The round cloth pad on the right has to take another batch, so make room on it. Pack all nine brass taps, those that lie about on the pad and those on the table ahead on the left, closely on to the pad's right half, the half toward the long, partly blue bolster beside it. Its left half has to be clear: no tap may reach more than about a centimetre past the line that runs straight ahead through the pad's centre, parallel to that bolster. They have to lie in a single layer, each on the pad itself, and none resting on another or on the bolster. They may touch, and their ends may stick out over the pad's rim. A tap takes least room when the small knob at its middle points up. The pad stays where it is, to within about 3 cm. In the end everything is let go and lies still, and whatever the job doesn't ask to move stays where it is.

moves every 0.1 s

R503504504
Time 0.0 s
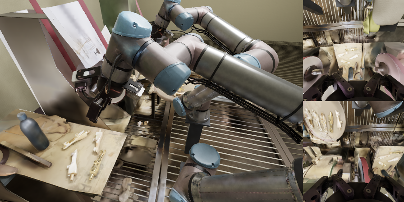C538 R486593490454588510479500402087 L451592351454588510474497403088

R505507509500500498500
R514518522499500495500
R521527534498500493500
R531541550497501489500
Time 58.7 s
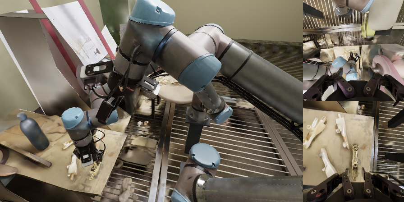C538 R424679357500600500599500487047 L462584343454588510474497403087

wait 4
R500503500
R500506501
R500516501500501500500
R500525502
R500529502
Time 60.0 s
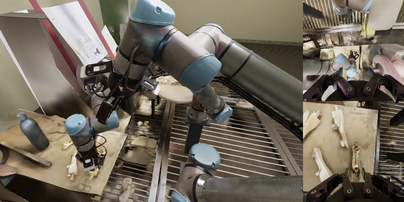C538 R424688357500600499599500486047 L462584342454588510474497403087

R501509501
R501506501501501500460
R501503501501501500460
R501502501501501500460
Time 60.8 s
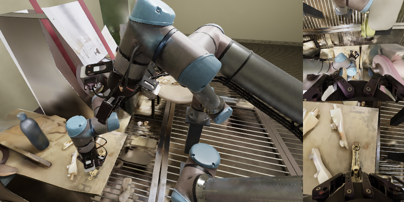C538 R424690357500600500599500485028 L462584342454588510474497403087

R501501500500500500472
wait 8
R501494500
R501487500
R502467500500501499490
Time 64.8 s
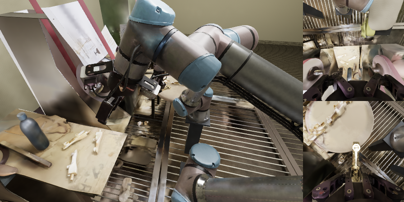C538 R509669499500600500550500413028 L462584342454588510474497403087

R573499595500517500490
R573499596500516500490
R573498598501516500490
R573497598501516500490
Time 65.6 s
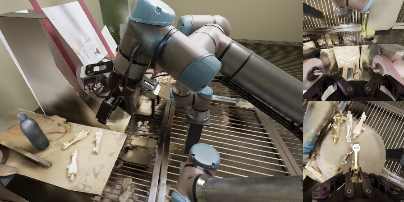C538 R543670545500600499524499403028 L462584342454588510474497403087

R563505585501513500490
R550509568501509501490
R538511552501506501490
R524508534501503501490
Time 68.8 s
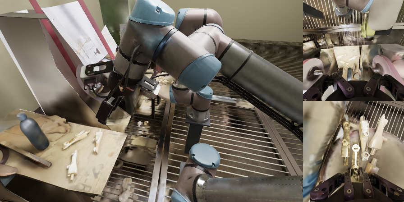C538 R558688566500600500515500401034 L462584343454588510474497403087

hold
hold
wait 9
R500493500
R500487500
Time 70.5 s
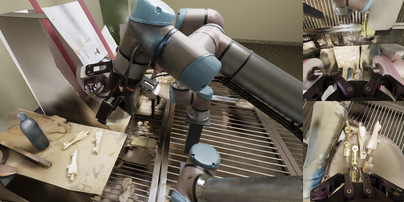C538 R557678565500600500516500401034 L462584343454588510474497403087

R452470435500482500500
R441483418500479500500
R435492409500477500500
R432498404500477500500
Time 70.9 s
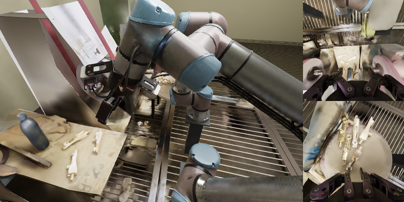C538 R544672548500600500532500405034 L462584343454588510474497403087

R431500402499476500506
R431501401499476500506
R431502401499476500507
R431502401499477500507
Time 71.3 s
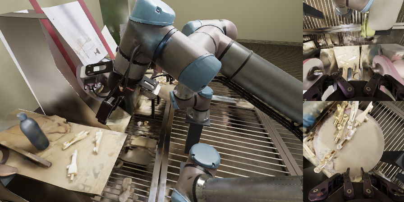C538 R527671525500600500550500414040 L462584343454588510474497403087

R431502401500477500500
R431502400500477500500
R431502400500476500500
R431502400500476500500
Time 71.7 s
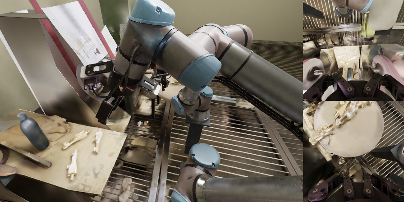C538 R510672502500600500566500425041 L462584343454588510474497403087

R432501400499476500505
R432501400499476500505
R431500401500477500506
R431500400500477500506
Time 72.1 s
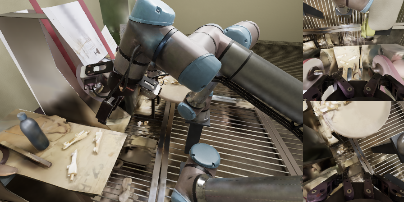C538 R494672478500600500580500439046 L462584343454588510474497403087

R431501400500477500500
R431501400500476500500
R432501399500476500500
R432501399500476500500
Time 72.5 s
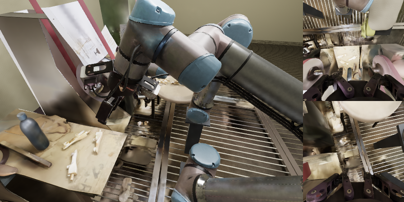C538 R477672455500600500590500456047 L462584343454588510474497403087

R432501398500476499505
R432501398500477499505
R433502398500477499506
R433502398500477500506
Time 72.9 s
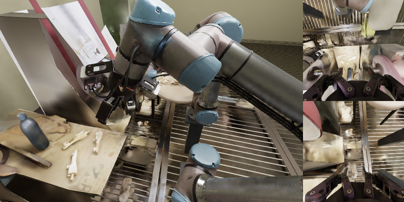C538 R461671431500600500597500475052 L462584343454588510474497403087

R434502398500476500500
R434502398500476500500
R434502398500476500500
R434502398500476499500
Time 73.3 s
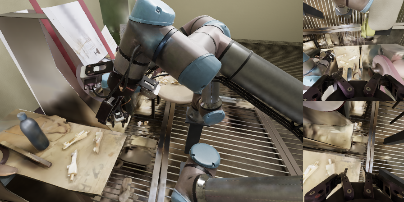C538 R444671407500600500600500494053 L462584343454588510474497403087

R433503399500476499505
R433503399500475499505
R431503401500472500507
R429503402500469500507
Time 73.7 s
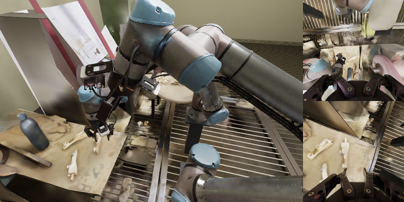C538 R428671383500600500599500515058 L462584343454588510474497403087

R424503409500475500500
R419503415501482500500
R420511434501489500500
R422519452501494500500
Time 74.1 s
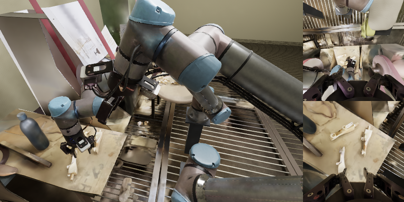C538 R411671364500600500595500531060 L462584343454588510474497403087

R440524467
R457527477
R474522486
R486516491
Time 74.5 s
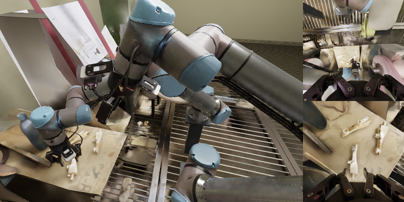C538 R396677356500600500594500534060 L462584343454588510474497403087

R494510495
R498506497
R500504499
R500503499
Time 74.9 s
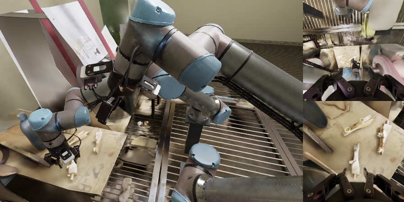C538 R395678355500600500594500534060 L462584343454588510474497403087

R500503500
hold
hold
hold
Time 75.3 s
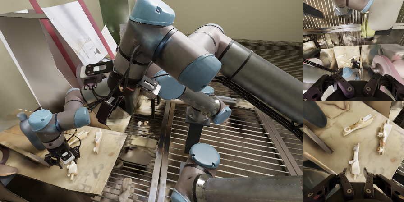C538 R395679355500600500594500534060 L462584343454588510474497403087

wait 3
R501503499
R501507499
R502519498
R503531498
R503536498
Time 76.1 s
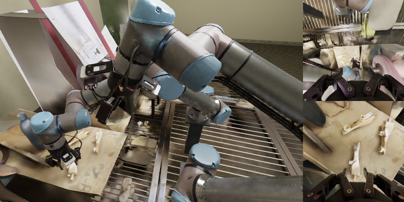C538 R395683355500600500594500534060 L462584343454588510474497403087

R502538499
R502532499
R501526499
R501518500
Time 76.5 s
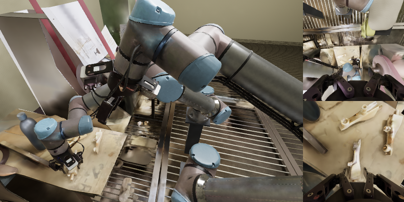C538 R396690355500600500594500534060 L462584343454588510474497403087

R501512500
R501507500500500499460
R501504500500500499460
R501503500500500499460
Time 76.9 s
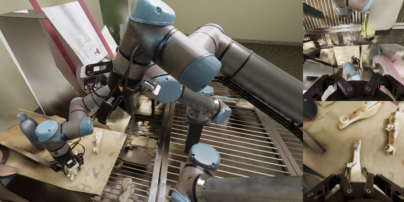C538 R396692355500600500594500534053 L462584343454588510474497403087

hold
R499500500499500500460
R499500500499500500460
R499500500499500500460
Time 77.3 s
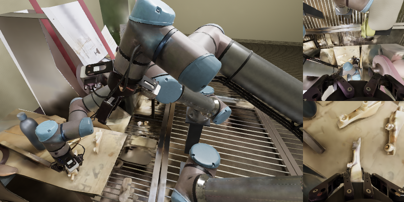C538 R396693355501600500594499534040 L462584343454588510474497403087

R499499500500500500460
hold
hold
hold
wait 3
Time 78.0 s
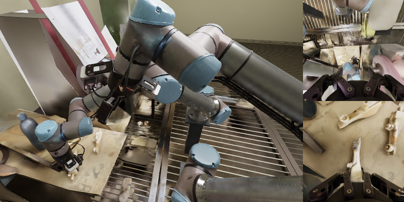C538 R396693355501600500594499534040 L462584343454588510474497403087

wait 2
R500493499
R501486499
R502466500
R502446500
R522437504
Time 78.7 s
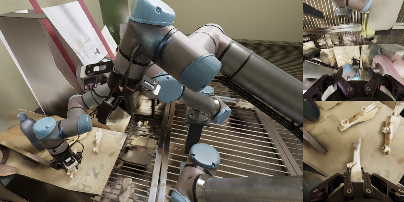C538 R396687355501600500594499534040 L462584343454588510474497403087

R541436508
R562451526500501501490
R578468543
R583482561500510501490
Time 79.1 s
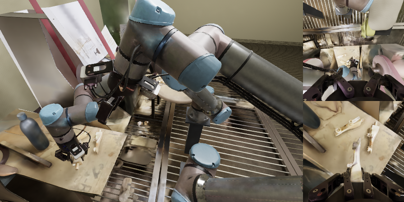C538 R409674360500600500594499533040 L462584343454588510474497403087

R585491575500517500490
R584496583500523500490
R583499588499526500490
R581500591499526500490
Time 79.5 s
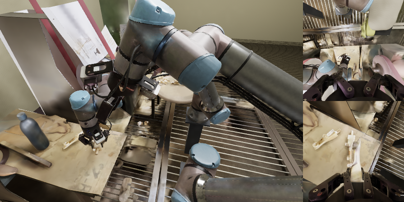C538 R428672379500600500598500517040 L462584343454588510474497403087

R580500592499525500490
R579500593500524500490
R578500593500524500490
R578501593500523500490
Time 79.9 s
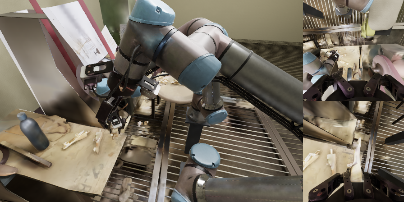C538 R446672402500600500600500497040 L462584343454588510474497403087

R577501593500523500490
R577501594500523500490
R576501594500523500490
R575502595500523500490
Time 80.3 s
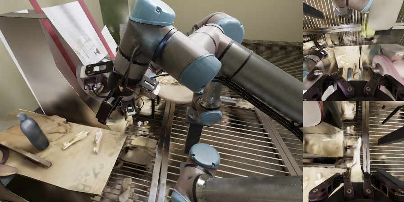C538 R464672425501600500597499478040 L462584343454588510474497403087

R574502595500523500490
R572502596500523500490
R570502597500523500490
R569502598500523500490
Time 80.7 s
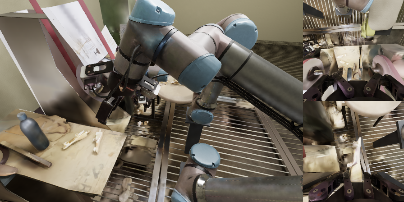C538 R481672448500600500591500459040 L462584343454588510474497403087

R567502599500523500490
R565502600500523500490
R564502601500524500490
R562502602500524500490
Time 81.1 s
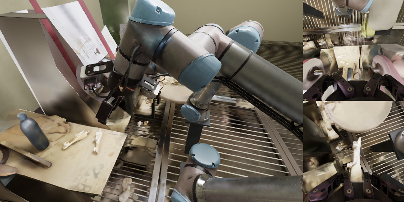C538 R496672473500600500582500442040 L462584343454588510474497403087

R561501603500523500490
R560501603500523500490
R560501604500523500490
R560501604500523500490
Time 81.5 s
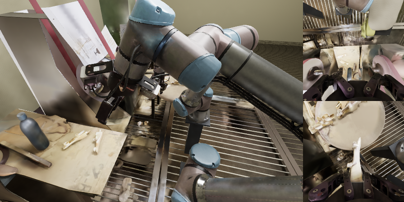C538 R509672498500600500569500428040 L462584342454588510474497403087

R559501605500523500490
R558500606500523500490
R558500607500523500490
R558500607500523500490
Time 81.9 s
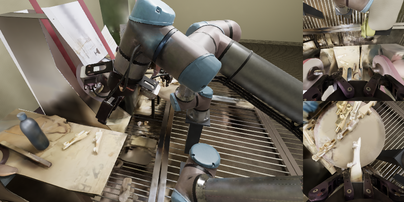C538 R523672524500600500554500416040 L462584342454588510474497403087

R558500607500523500490
R558501607500523500490
R559501607500523501490
R558501607500523501490
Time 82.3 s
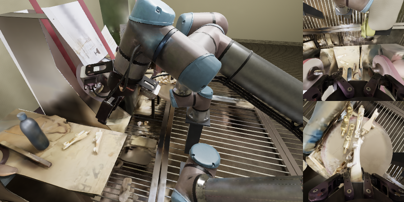C538 R536672549500600500537499407040 L462584342454588510474497403087

R558501607500523500490
R554504599500521500490
R551508591500519500490
R541512571500513500490
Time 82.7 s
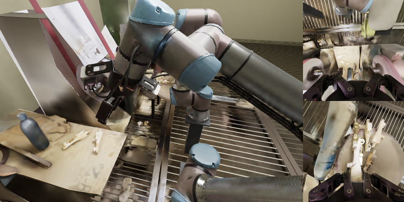C538 R548673574500600499520499402040 L462584342454588510474497403087

R533514553500509500490
R521511534500505500490
R513508520
R507505510
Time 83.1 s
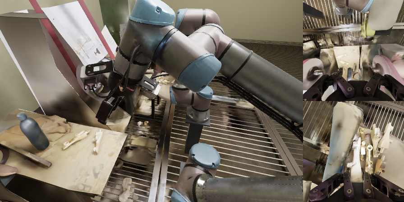C538 R554675584500600499514499401040 L462584342454588510474497403087

R504502505
R502501502
hold
hold
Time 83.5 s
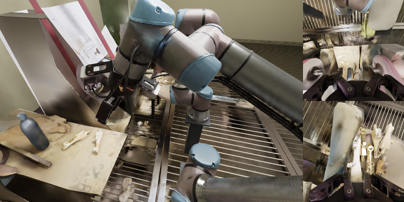C538 R555676584500600499514499401040 L462584342454588510474497403087

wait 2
R500503500
R500506500
R501515500
R501523499
R501531499
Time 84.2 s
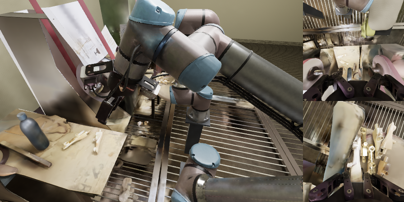C538 R555678585500600500514500401040 L462584342454588510474497403087

R500537498
R500535498
R499532498
R499526498
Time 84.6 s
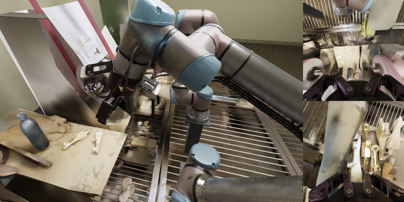C538 R556686585500600500514500401040 L462584342454588510474497403087

R499521498
R499514498
R499509499
R499505499500500500514
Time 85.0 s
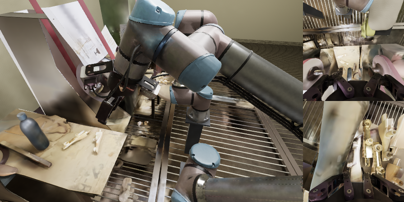C538 R556690585500600500514500401040 L462584342454588510474497403087

R499503499500500500509
R499502498500500500509
R499501498500500500509
R499501498500500500506
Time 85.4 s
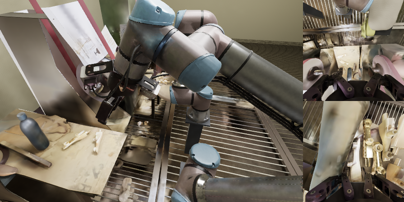C538 R556690585500600500514500401050 L462584342454588510474497403087

hold
hold
hold
hold
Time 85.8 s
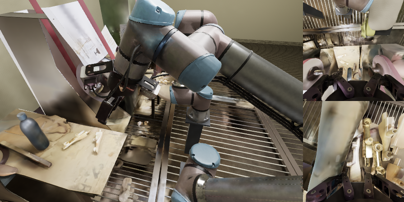C538 R555691584500600500514500401048 L462584342454588510474497403087

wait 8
R500494500
R500487500
R500468499500502501500
R499451498500504501500
R488445480499515503500
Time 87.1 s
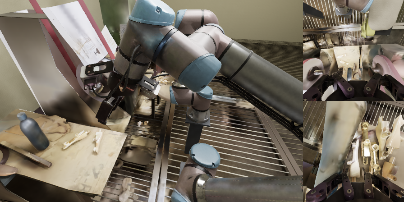C538 R555684584500600500512500401048 L462584342454588510474497403087

R477444462498525504500
R463457439498532505500
R452472422498535506500
R445485410499536506500
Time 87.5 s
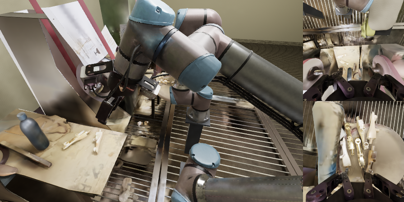C538 R548673572496600499489499401048 L462584342454588510474497403087

R441494404499537506500
R440498401499537507500
R439500400500537507500
R439501400500536507500
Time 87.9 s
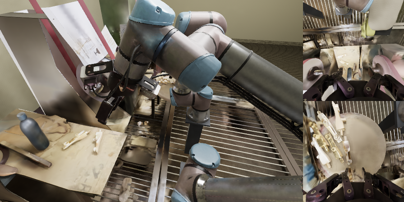C538 R533671549491600501460497409048 L462584342454588510474497403087

R439502400501536506500
R440502400501536506500
R440502400502536506500
R440502400502536506500
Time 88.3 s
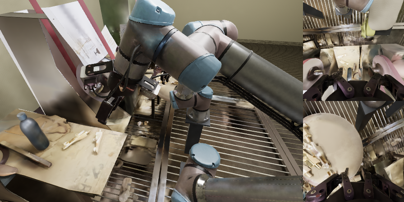C538 R519671525487599506434495425048 L462584342454588510474497403087

R440502400503536506500
R441502400503536506500
R441502399504537505500
R441501400504537505500
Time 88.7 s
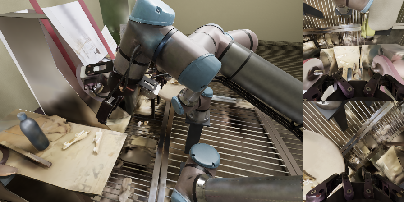C538 R504672502485598513415494447048 L462584342454588510474497403087

R441501400505537505500
R439501400505537505500
R437501398506538505500
R432499398506539505500
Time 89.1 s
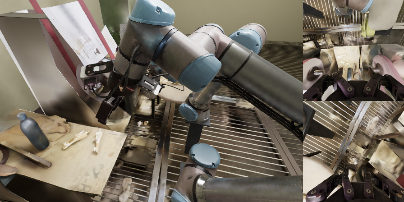C538 R491672480487597520404493473048 L462584342454588510474497403087

R429500397507541504500
R424500396507541504500
R421500395508541503500
R418501395508540502500
